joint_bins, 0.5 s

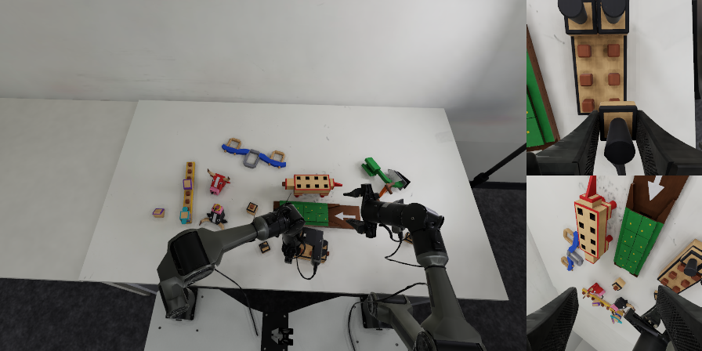R joints -2 62 -50 33 60 61, 248 -198 220, 42 46 -78, -83 -15 -54, 72. L joints -60 107 -79 -9 62 44, 165 -46 88, -5 -13 -99, -98 18 2, 31. Camera -81 34 996, 48 3 -88, 4 -100 -1

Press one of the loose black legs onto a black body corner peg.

128 128 128 128 128 128 182 128 130 131 128 122 128 0
